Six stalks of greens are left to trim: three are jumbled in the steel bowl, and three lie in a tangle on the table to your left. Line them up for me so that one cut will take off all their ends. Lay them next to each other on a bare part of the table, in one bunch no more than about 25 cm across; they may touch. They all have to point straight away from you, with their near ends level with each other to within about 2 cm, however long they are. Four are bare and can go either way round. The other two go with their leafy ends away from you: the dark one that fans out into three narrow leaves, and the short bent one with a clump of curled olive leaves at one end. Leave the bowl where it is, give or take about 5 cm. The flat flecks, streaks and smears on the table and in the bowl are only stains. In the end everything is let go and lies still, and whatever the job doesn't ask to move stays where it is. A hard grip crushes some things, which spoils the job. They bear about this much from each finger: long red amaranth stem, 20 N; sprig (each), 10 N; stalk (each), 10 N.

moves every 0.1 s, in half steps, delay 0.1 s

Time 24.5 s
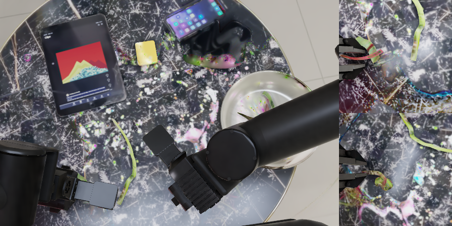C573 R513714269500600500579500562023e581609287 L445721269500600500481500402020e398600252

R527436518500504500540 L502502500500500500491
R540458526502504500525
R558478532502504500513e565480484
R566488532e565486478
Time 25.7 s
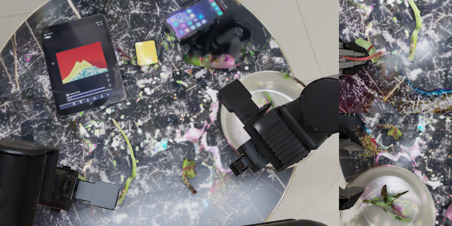C573 R546702286499600500582501557071e611594278 L446718268500600500481500402010e397599252

R560500532500508500500 L498446506
R537500520 L498464504e485484485
R531498518 L498486504e491496489
R533498516
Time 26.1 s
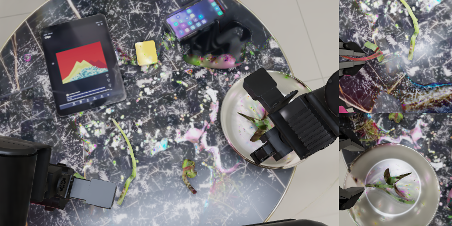C573 R556702290499600500584501555071e617594274 L446710269500600501481501402010e394594250

R535498518
R527500512
R521500509
R520500507500504500500
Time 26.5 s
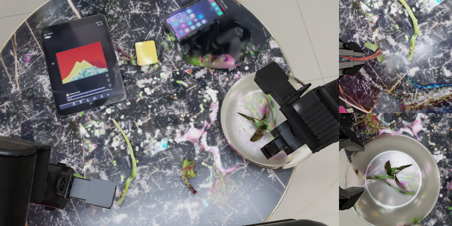C573 R561702293499600500584501555071e619592272 L446710269500600501481501402010e394594250

R518500507
R516500507
R516500507
R516500507
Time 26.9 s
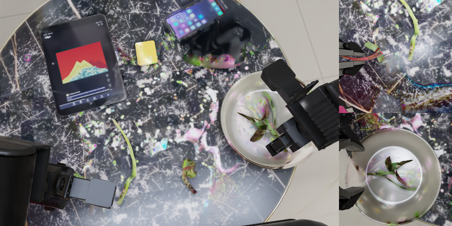C573 R564702295499600500584501554071e620592271 L446710269500600501481501402010e394594250

R512500505
R508500502
R504500500
hold
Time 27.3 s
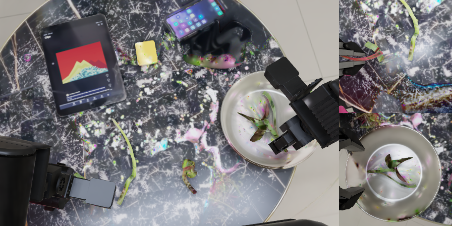C573 R566702295499600500585501553071e620591270 L446710269500600501481501402010e394596249

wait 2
L506500500500484500500
L514500501500468500500
L520500503500464500500
L522500503500464498500
L522502503500464498500
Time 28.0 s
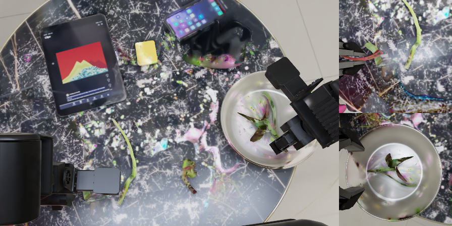C573 R566702295499600500585501553071e621591270 L448710269499600500503500400010e395600248

L520502501500462500500
L520502501500462500500
L524502503500464498500
L522504503500464498500
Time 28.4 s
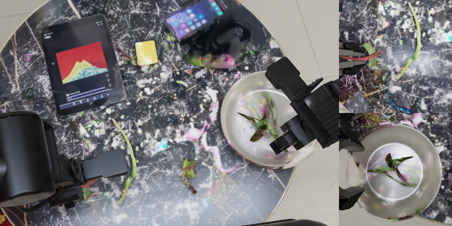C573 R566702295499600500585501553071e621591270 L451710270499600500531501405010e396609246

L520504501500462498500
L520504499500462500500
L520504501498464500500e510520497
L522506501498464498500e508510500
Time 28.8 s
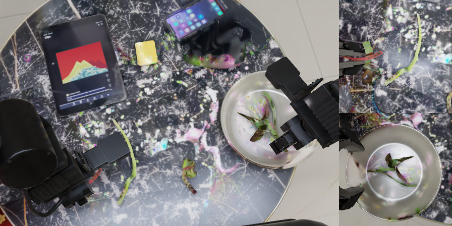C573 R566702295499600500585501553071e621591270 L456710270500600499559500419010e398617242

L516504507502464500500
L518504505502462500500
L522504501500462500500
L522504501498464500500
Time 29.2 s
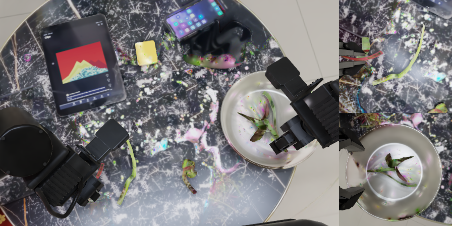C573 R566702295499600500585501553071e621591270 L459710271500600501577501436010e399619241

L522506501500464500500
L520506501500464500500
L520506497498464500500
L518504501500462500500
